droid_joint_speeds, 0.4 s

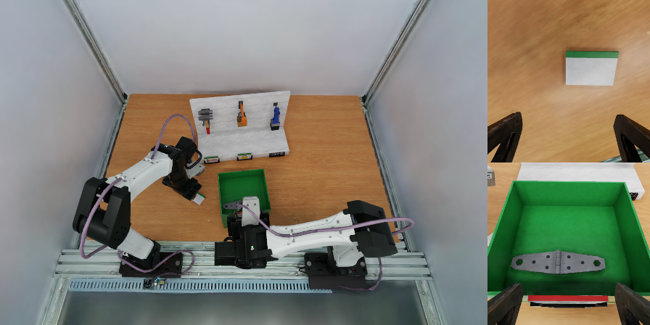R joints 93 92 64 -56 56 83, 125 -7 160, 82 10 -56, 12 -99 0, 74. L joints -22 88 56 -57 0 11, 235 212 71, 1 0 -100, -54 -84 -1, 76. Camera -156 5 951, 50 0 -86, 0 -100 1

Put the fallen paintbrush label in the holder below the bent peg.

[0.11, 0.01, 0.15, -0.29, 0.00, 0.18, 0.18, -0.15, 0.20, -0.12, 0.29, 0.00, -0.10, 0.18]
